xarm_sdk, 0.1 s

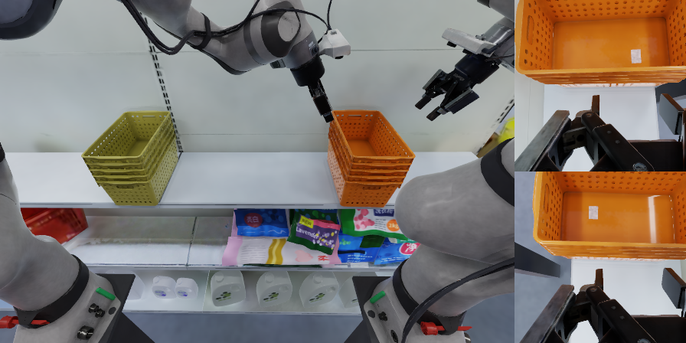R 418 -500 285, -1 50 -86, 100 1 0, 62. L 417 -231 282, -1 -50 -87, -100 1 0, 62. Camera -205 -51 628, 74 2 -67, 2 -100 -2
right.set_servo_cartesian([417.8, -500.1, 285.4, -179.9, -30.2, 90.7])
right.set_gripper_position(599)
left.set_servo_cartesian([417.1, -231.1, 282.1, 179.8, -29.9, -90.5])
left.set_gripper_position(595)

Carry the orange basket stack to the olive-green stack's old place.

finish()
